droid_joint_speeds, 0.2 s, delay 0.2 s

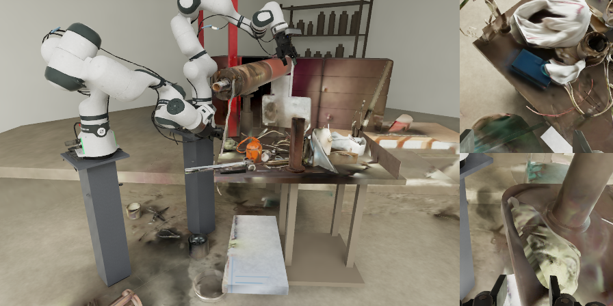R joints 142 -66 -118 -144 -15 176 -100, 321 128 75, -23 78 -58, 88 42 21, 42. L joints 21 -29 29 -138 -10 130 54, 352 648 386, 47 -2 -88, -1 -100 1, 89. Camera 1351 -770 505, -68 65 -35, 69 72 0

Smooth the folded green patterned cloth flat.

[-0.03, 0.03, 0.03, 0.03, 0.06, -0.08, 0.07, 0.53, 0.00, 0.00, 0.00, 0.00, 0.00, 0.00, 0.00, 0.00]
